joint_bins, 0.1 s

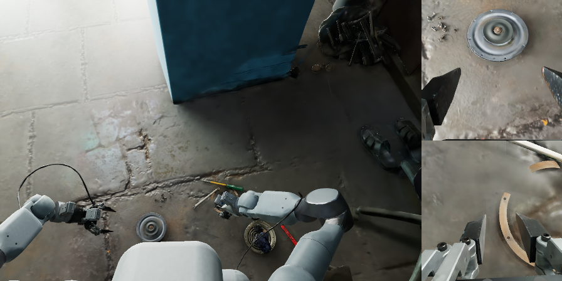R joints -1 53 -93 79 64 -16 -3, 398 -126 38, 16 34 -93, 90 -44 -1, 33. L joints 25 -19 50 -72 -31 -28 55, 328 333 171, 0 -69 -72, -100 0 0, 81. Camera 38 -50 1453, 46 -2 -89, -2 -100 2

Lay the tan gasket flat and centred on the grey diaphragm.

126 130 128 123 128 130 127 74 128 128 128 128 128 128 128 202
